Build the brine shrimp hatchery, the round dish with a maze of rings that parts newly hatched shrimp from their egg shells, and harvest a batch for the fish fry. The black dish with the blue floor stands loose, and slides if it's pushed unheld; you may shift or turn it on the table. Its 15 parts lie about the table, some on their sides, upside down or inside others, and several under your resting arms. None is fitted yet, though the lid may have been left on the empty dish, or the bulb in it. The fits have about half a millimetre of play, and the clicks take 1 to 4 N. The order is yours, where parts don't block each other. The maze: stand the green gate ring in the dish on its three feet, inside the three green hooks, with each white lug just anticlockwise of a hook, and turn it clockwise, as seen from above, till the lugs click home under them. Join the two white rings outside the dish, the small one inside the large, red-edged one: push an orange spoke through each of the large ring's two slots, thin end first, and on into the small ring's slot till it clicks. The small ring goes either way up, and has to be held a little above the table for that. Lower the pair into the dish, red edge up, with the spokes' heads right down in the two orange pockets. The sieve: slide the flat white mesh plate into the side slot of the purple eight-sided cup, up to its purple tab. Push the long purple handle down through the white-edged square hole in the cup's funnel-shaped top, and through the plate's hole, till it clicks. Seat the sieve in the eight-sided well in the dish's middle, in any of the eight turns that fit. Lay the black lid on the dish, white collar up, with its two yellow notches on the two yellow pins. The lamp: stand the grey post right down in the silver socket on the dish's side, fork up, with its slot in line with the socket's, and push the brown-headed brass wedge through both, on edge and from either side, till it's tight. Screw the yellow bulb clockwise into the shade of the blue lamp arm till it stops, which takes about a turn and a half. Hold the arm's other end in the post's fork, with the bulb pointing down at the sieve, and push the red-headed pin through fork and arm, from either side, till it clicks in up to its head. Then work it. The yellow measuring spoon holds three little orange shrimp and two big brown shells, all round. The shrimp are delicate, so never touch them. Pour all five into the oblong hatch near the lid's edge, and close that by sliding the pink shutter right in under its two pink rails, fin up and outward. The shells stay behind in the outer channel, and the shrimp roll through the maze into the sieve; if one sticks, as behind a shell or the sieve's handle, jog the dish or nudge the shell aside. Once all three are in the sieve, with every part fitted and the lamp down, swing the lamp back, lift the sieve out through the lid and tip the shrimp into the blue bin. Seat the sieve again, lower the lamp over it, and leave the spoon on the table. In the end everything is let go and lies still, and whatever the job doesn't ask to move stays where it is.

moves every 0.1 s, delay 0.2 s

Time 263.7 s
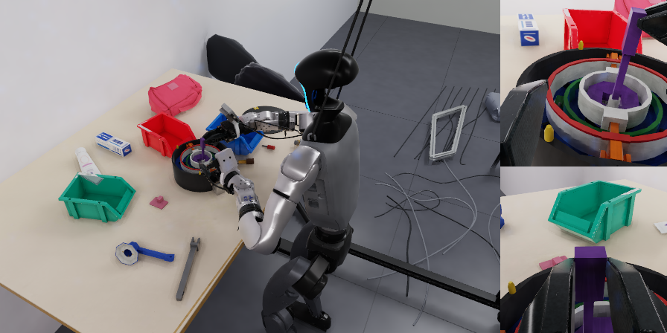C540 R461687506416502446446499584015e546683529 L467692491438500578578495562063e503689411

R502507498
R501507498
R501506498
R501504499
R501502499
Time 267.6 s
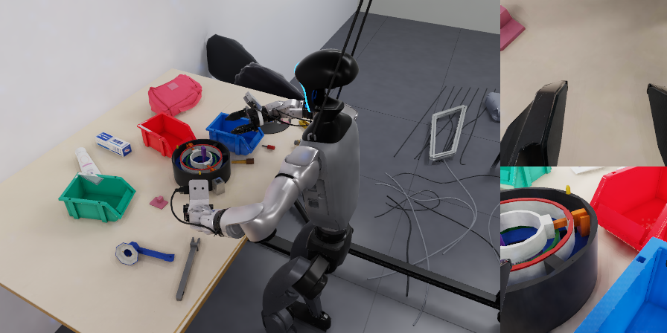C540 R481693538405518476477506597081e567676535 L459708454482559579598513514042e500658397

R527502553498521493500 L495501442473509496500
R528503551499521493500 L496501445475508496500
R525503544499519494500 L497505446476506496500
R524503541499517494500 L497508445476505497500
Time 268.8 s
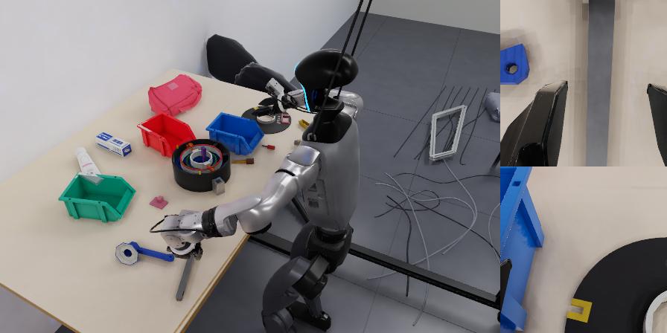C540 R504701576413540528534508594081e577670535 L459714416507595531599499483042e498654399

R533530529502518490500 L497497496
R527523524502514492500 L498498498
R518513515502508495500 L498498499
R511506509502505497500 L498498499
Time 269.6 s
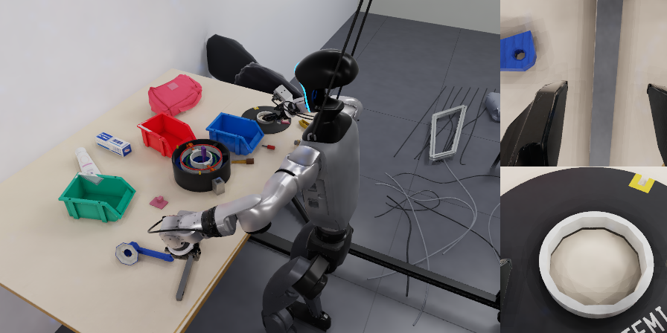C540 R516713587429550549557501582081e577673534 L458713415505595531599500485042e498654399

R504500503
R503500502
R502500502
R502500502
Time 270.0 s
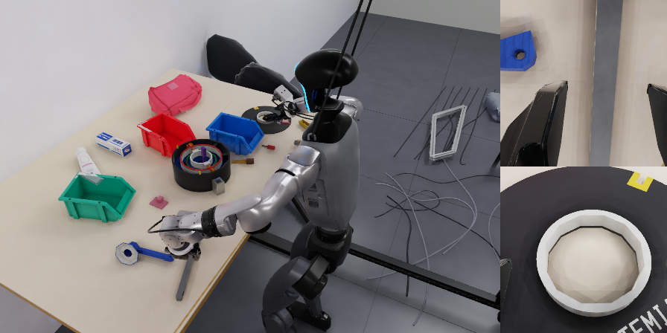C540 R517713587429550550558500582081e577673534 L458713415505595530599500485042e498654399

hold
hold
hold
hold
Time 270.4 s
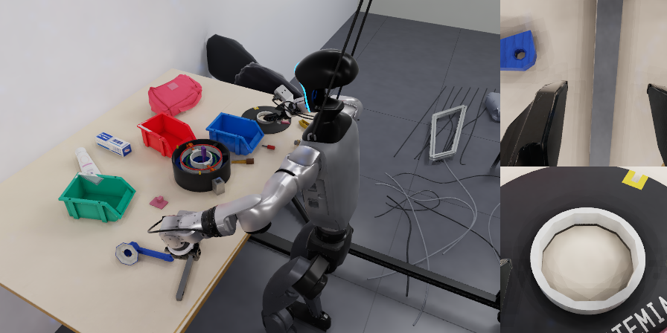C540 R517713588430550550558499581081e577673534 L458713415505595530599500485042e498654399

R496505502 L500507501500500501493
R493509504500499501500 L499512503500500501493
R493508503 L500513503
R495510502 L501513502
R495509502 L501512500
R493509502 L501512501
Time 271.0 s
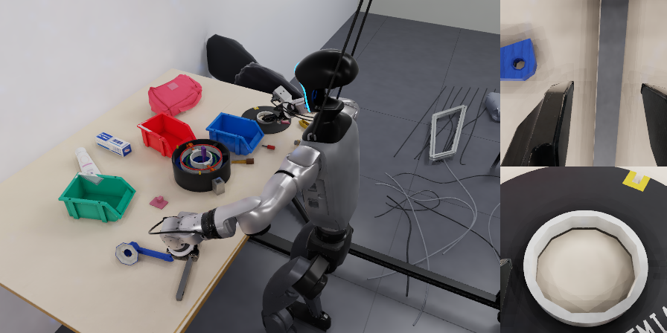C540 R516715589430550550558499582081e574675534 L458715416504595531599501484036e498656399

R495509501 L502511501
R494508500 L502511501
R494507500 L502510501
R494506500 L502509501
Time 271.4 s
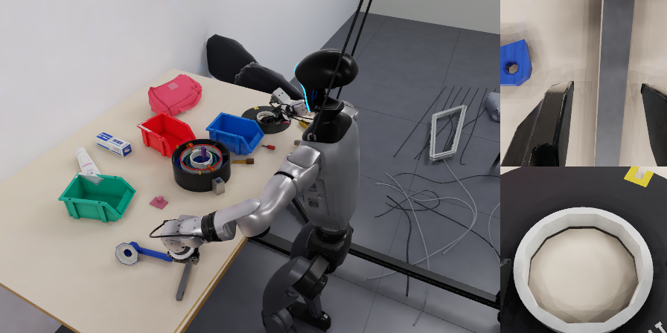C540 R515718591430550551558499581081e571677534 L458718416504595531599501485036e498658399

R495505499 L501507501
R496503498499499500460 L501505502500500500464
R496502497499499500460 L502504501500500499464
R496502497499499500460 L502503501500500499479
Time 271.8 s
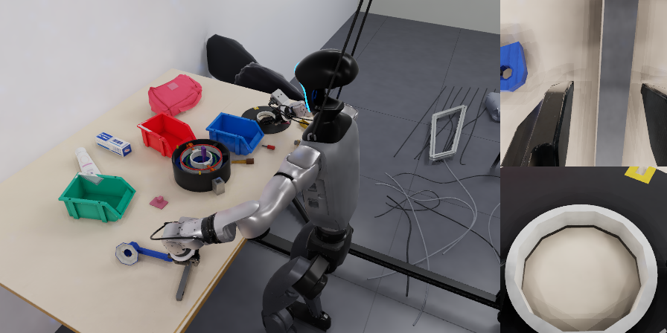C540 R514720591430550551558499581081e569678534 L458720416504595530599501485036e497659399

R496501497499499500460 L502503500500500499487
R496502497499499500460 L502503500500500499487
R497502498 L502503500500500499487
R498501498 L503503500
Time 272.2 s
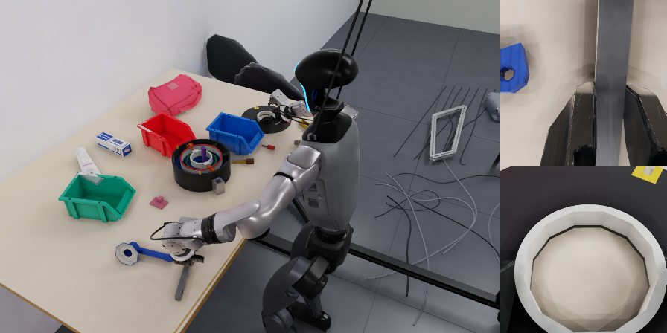C540 R514720591430550550558499582072e569678534 L458720416504595531599501485014e497660399

R499501498 L503503500
R499501498 L502503501
R500501499 L502503500
R500501499 L502502500
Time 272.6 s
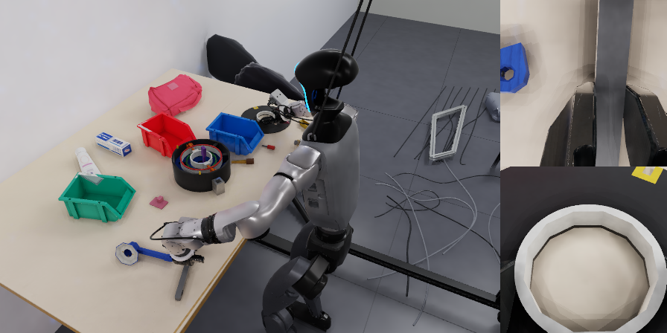C540 R513720591429550550558499582072e568678534 L458720416504595531599501485014e497660399

L502502500
L502503500
L502503500
L502502500
L502502500
L502502500
L502503500
L502503500
R501491500 L503492500
R502480501 L504482500
R497468499499500501490 L501476512506499500490
R490457500500499504490 L493470528513499504490
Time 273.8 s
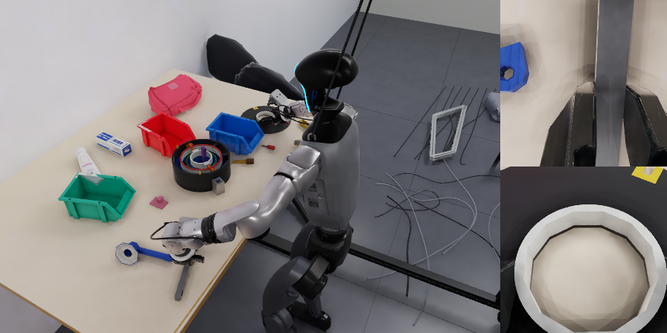C540 R513719590429552548556500583072e569677534 L459720415505596529599500485014e497659399

R482452498501497505490 L491473542520498506490
R481455496500497505490 L491476548523497507490
R482460496501497505490 L491476552525497508490
R485466497501498505490 L492475551525497508490
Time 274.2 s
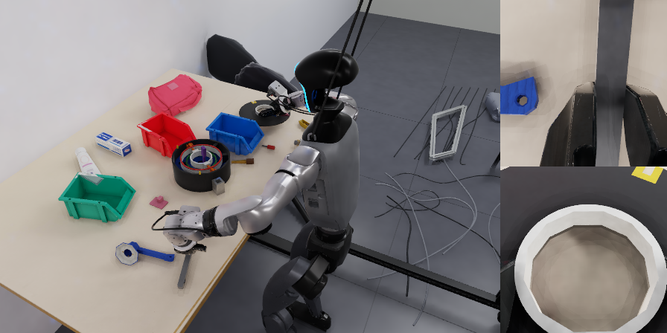C540 R511709588428553545554502584072e572671536 L459713424503591542599503486014e498655399

R488470497501498504490 L495475549525496508490
R488469498502498504490 L496473548525496508490
R484468492502497504490 L499473547526496508490
R479467487503496504490 L498471546526495509490
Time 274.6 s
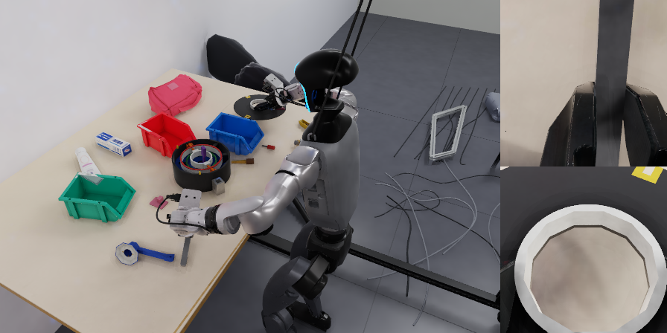C540 R507702586426553541550504586072e572668537 L458709437495579562599512493014e499655398

R472469477503493503490 L502473543527494508490
R468471470503492502490 L504472541528493508490
R465476462503490502490 L507472538528492508490
R463482455503489501490 L510472536528492508490
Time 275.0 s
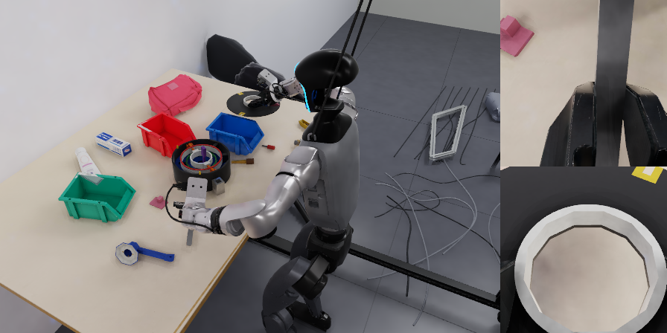C540 R499694579422552536544503590072e570666538 L459703453484555582598521506014e501657397

R462484452503489502490 L514473532529490507490
R462483451503489502490 L518474529529489507490
R464485449502489502490 L522473526529489507490
R465486448501489502490 L526472524529488506490
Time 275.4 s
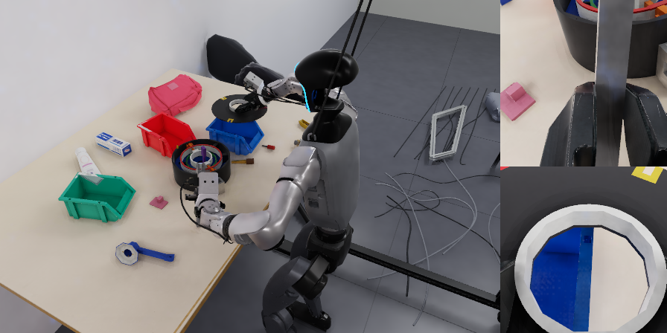C540 R486691562418552525530501595072e564667538 L463697464469525592594521526014e505665395

R467487448501489503490 L524476519523490505490
R468486448501489503490 L521479514518493504490
R471487451501490503490 L513485508510497503490
R473487453501491503490 L508490505506500502490
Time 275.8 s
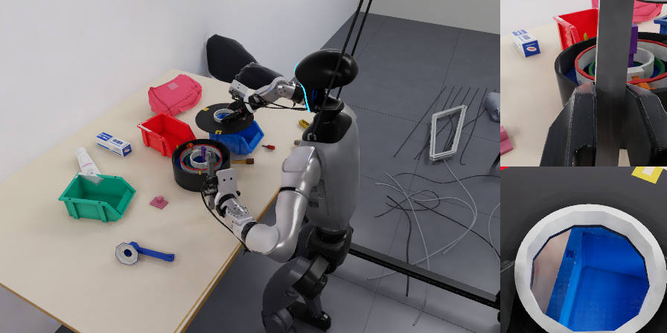C540 R476689545416552514517501599072e555670538 L469691471455498589588514545014e511676395

R475489455501493503490 L505493503503501502490
R475489455501493503490 L504493502503501501490
R477492458501494503490 L503493502
R479495462501495503490e474506482 L503494502
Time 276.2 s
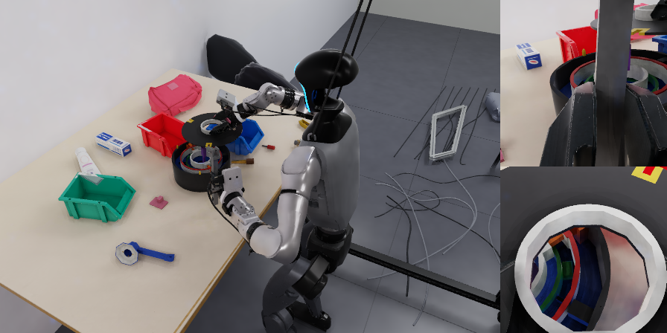C540 R465688524415552502502501600072e543672534 L472689473452490587586513549014e513679396

R484496472501497503490e480505484 L502495501
R486494482502499503490 L501497501
R490490496503501503490 L501498500
R493490498502501503490
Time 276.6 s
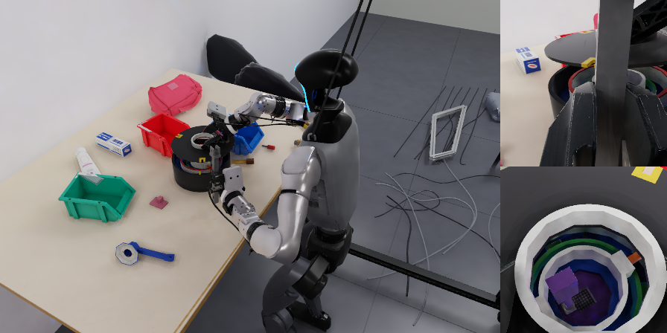C540 R460690510415553494494502600072e535675528 L473688473452489587586512549014e513679396

R495490502501501504490
R495489501501501504490
R495489501500501504490
R495489501500501504490
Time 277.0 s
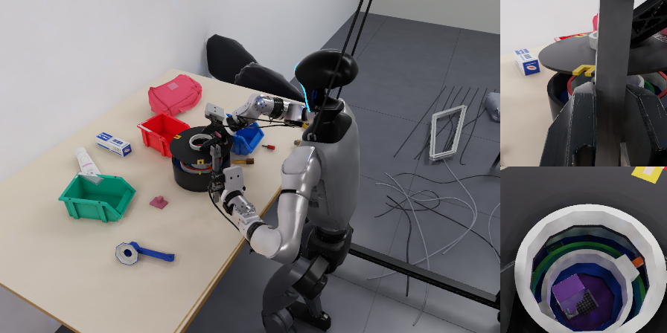C540 R459690509416553495494500600072e534675527 L473687473452488587586512549014e513679396

R496490501500501504490
R497492501
R498495500
R499496499
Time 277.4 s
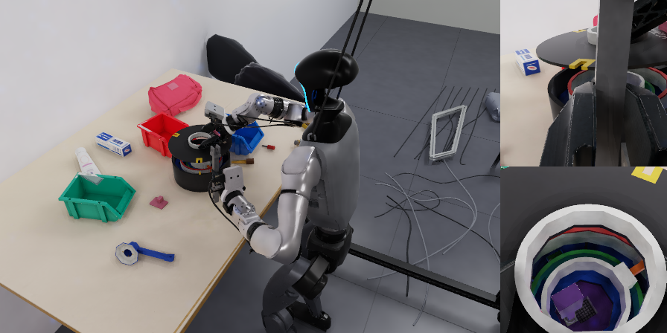C540 R458689509414551495495500600072e534674527 L473687473452488587586512549014e514679396

R499498499
hold
hold
hold
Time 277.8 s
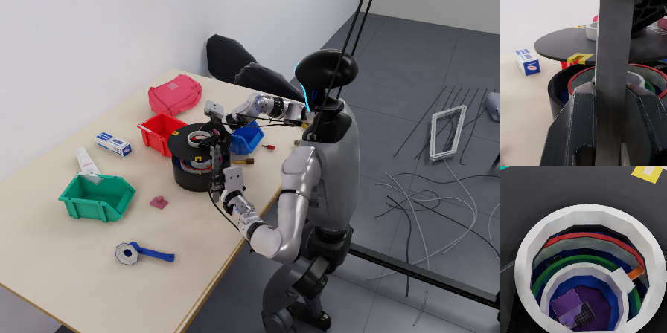C540 R458688509414550496495500600072e533674527 L473687473452488587586512549014e514679396

hold
R501506499
R501512499500500499490
R501517499
R501519499
R501517500
R501513501
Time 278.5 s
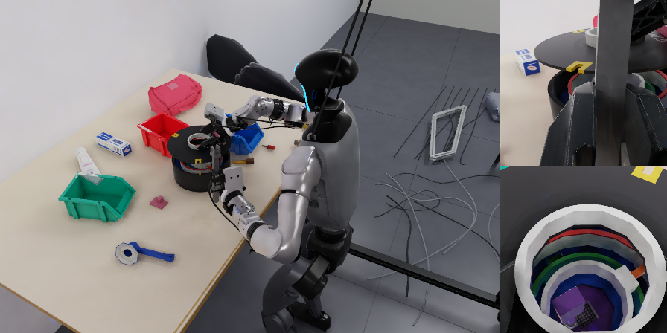C540 R457690509413550496495499600072e534675527 L473687473452488587586512549014e514679396

R501511500
R501512501
R501514501
R502514501
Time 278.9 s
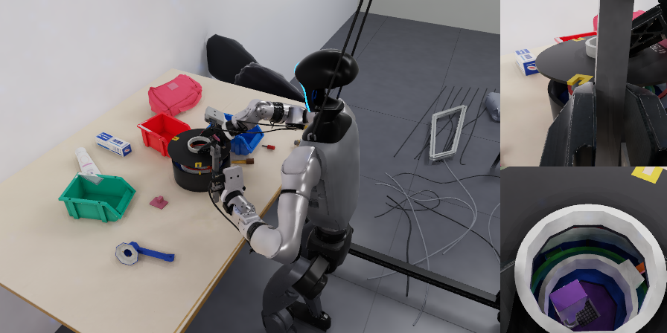C540 R457693509413550496495499600072e535677526 L473687473452488587586512549014e514679396

R502513501
R502510500
R501507500
R501506500
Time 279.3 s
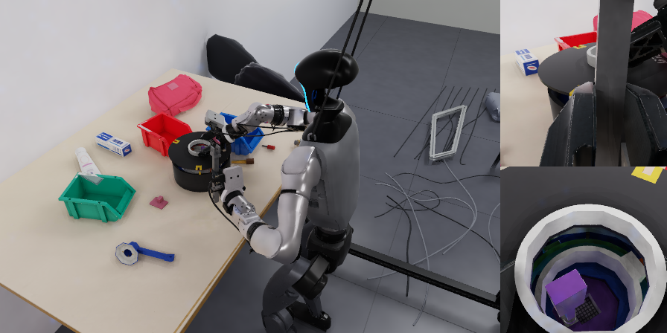C540 R457696509413550496495499600072e535678526 L473687473452488587586512549014e514679396

R502506500
R502505500
R502505500
R501504500
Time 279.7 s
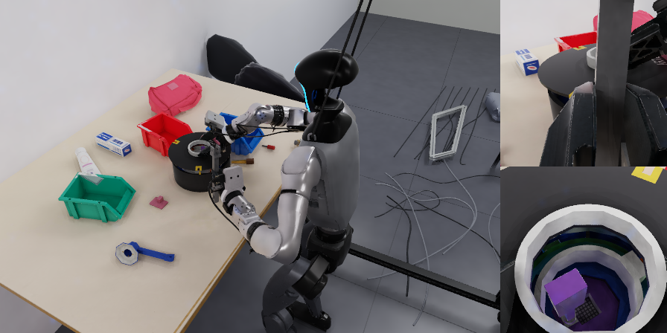C540 R457696509413550496495499600072e535678526 L473687473452488587586512549014e514679396

R501503500
R500502501
hold
hold
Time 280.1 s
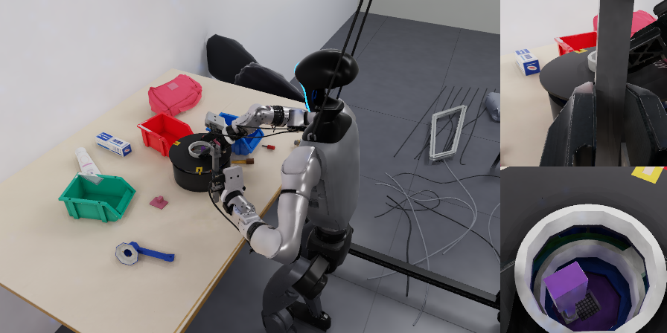C540 R458697509414551496495499600072e536679526 L473687473452488587586512549014e514679396

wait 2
R501502500
R501504500
R501505500
R500504500
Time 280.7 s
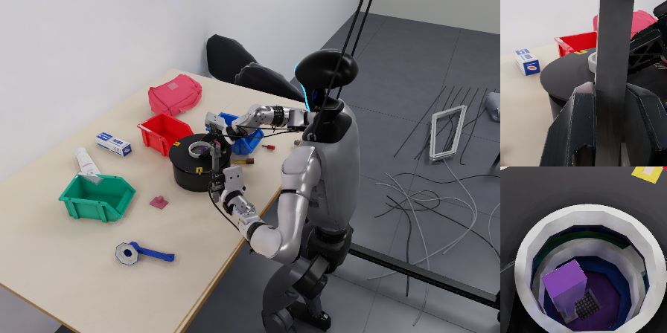C540 R458698509414551496495500600072e536679526 L473687473452488587586512549014e514679396

R500505500
R500505500
R500507500
R500508500
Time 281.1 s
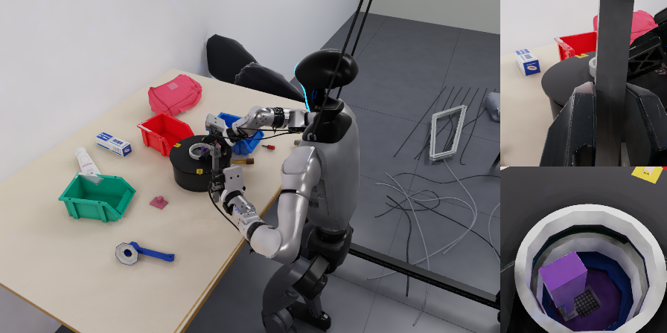C540 R458699509414551496495500600072e536679526 L473687473452488587586512549014e514679396

R500506500
R500503500
hold
hold
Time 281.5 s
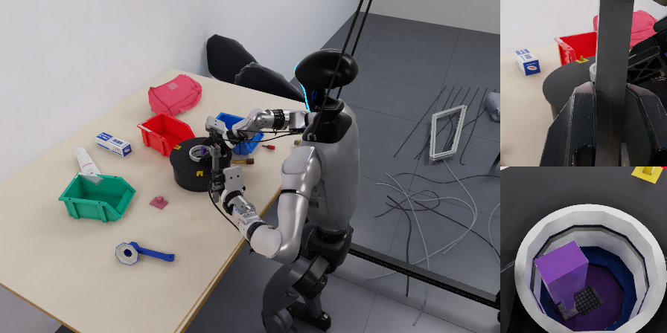C540 R458702509414551496495500600072e537680526 L473687473452488587586512549014e514679396

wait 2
R500500499
R500499499500500500514
R500499499500500500511
R500499499500499500509
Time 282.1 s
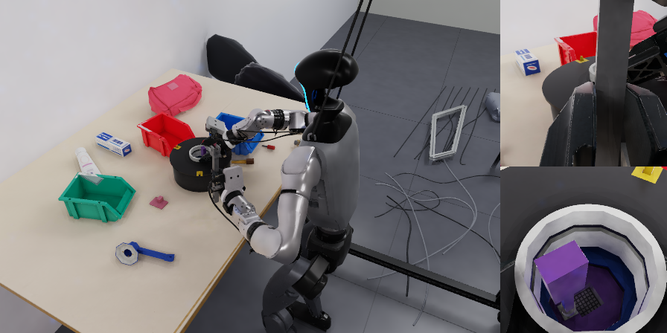C540 R458702509414550496495500600072e537680526 L473687473452488587586512549014e514679396

R500498500
R507491501 L502489512506499500490
R514484503 L503478523512497500490
R521479499500494503500 L505476529514497499490
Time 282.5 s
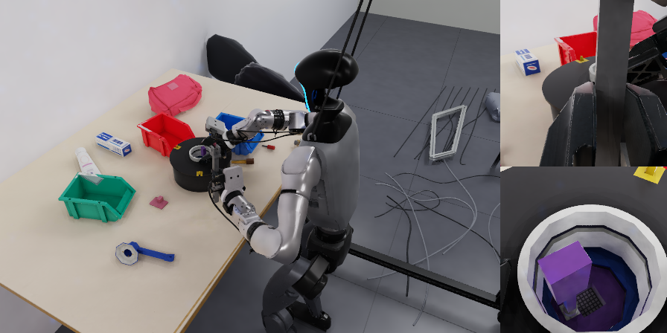C540 R458701509414550496495499600081e537680526 L473687473452487587586512549014e513680397

R526480495500488506500 L506482526511498498490
R536487491502479510500 L504495522507498498490
R544491485502472513500 L501503520504498498490
R550495484504470514500 L500509515
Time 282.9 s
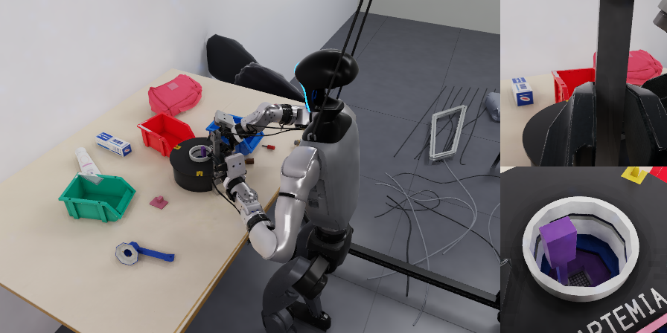C540 R466697510413548490487498599081e545679530 L473679482449474582584503554014e512687403

R553496480504468514500 L500511510499501500490
R544497483503474511500 L501508506
R533498486502480509500 L501503504
R516496491501489506500 L502499503
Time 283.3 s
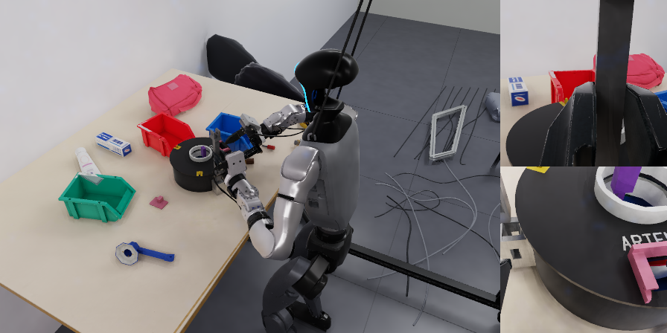C540 R482698507415539465460493591081e563677535 L473681486447473580583500555014e511691407

R507497497501495503500 L503498502
R502498500 L503498502
R502500501 L503498502
R502500501 L502498502
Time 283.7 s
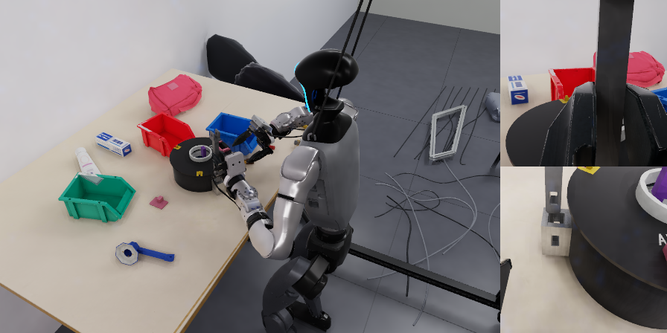C540 R490697503419533451446489583081e570675535 L472682487447474581584501555014e511691408

R502501502 L502498502
hold
hold
hold
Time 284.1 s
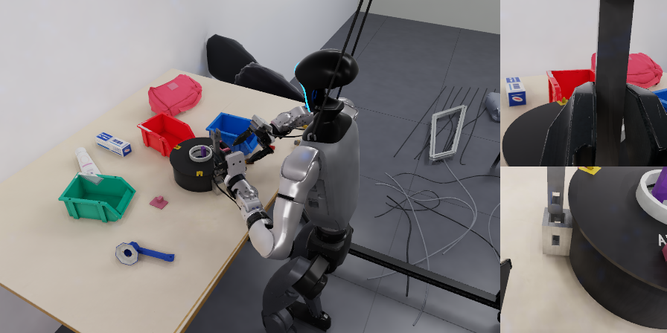C540 R490697503419533451445488583081e570675535 L473681487448473581584501554014e511691408

hold
L499503501
L498505502499500499490
L497506501
L498506500
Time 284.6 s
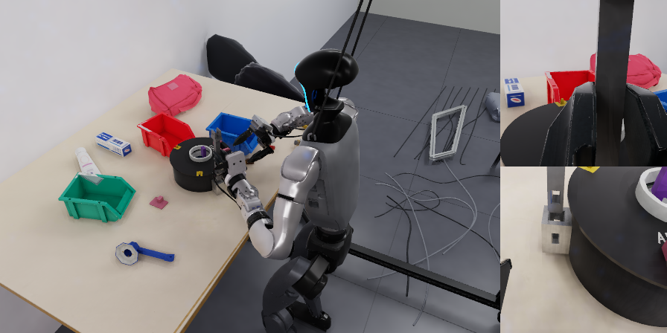C540 R490697503419533452445488583081e571675535 L473681487448473581584501554014e511692408

L499507500
L499506500
L500506500
L500506499
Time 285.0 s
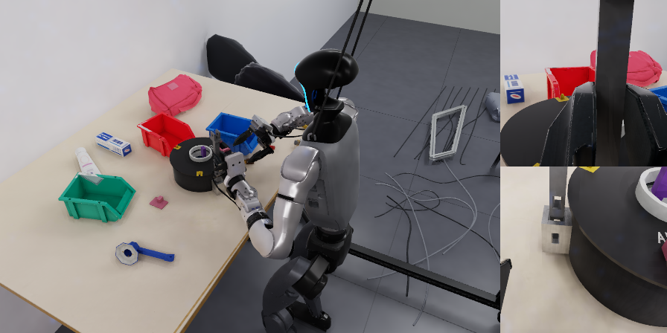C540 R490697503419533452445488583081e571674535 L473683488448474581584501554014e511692409

L500504499
L499503499
L500502500
L499502500
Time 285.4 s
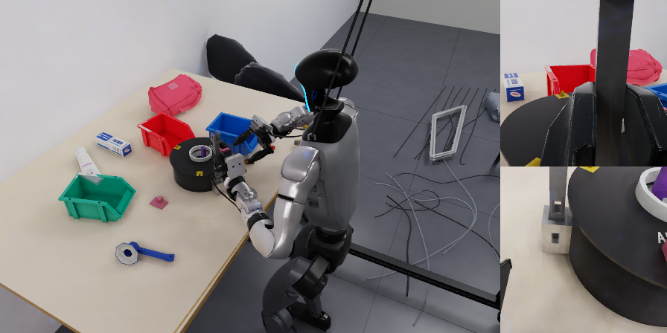C540 R490697503419533452445488583081e571674535 L473684488448473581584501554014e512693409

hold
hold
hold
hold
hold
